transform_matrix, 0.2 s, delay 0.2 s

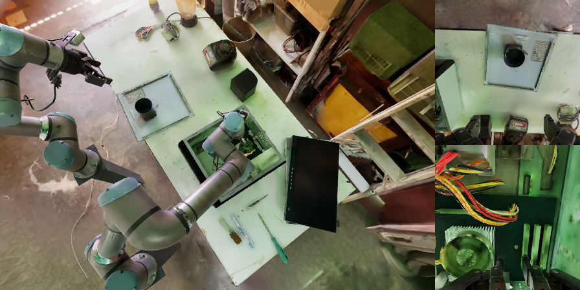R 745 -35 94, 22 4 -97, -1 100 4, 28. L 375 372 440, 49 1 -87, -3 100 -1, 87. Camera 449 -277 1158, 16 23 -96, 83 -56 0
right matrix: -0.975 -0.005 0.224 0.745 0.005 0.999 0.044 -0.035 -0.224 0.044 -0.974 0.094; gripper: 0.028
left matrix: -0.872 -0.033 0.488 0.375 -0.033 0.999 0.008 0.372 -0.488 -0.009 -0.873 0.440; gripper: 0.087

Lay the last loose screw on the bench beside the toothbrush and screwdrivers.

right matrix: -0.974 -0.001 0.227 0.745 0.011 0.999 0.052 -0.025 -0.226 0.053 -0.973 0.079
